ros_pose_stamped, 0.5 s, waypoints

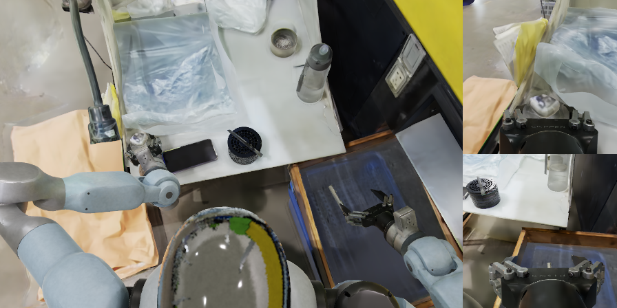R 297 -347 83, 64 30 -71, 42 -91 0, 99. L 494 294 9, 69 38 -62, 48 -88 0, 67. Camera 19 -11 1215, 34 1 -94, 1 -100 -1
right_pose: {position: {x: 0.2972, y: -0.3469, z: 0.0828}, orientation: {x: -0.902, y: -0.199, z: -0.374, w: 0.083}}
right_gripper: {position: 0.0990}
left_pose: {position: {x: 0.4940, y: 0.2945, z: 0.0089}, orientation: {x: -0.871, y: -0.224, z: -0.424, w: 0.109}}
left_gripper: {position: 0.0669}

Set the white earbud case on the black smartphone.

right_pose: {position: {x: 0.2972, y: -0.3467, z: 0.0828}, orientation: {x: -0.902, y: -0.199, z: -0.374, w: 0.083}}
right_gripper: {position: 0.0995}
left_pose: {position: {x: 0.4959, y: 0.2943, z: 0.0036}, orientation: {x: -0.871, y: -0.219, z: -0.425, w: 0.108}}
left_gripper: {position: 0.0470}
